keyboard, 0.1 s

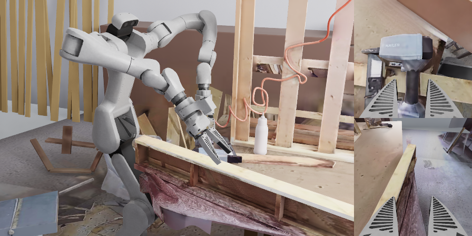R 162 620 1314, 60 73 -32, -47 0 -88, 87. L 131 779 1840, 0 95 -30, -100 0 0, 77. Base. Camera 877, 0 34 94, 100 0 0

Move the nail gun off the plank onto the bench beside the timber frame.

L> f11 s2
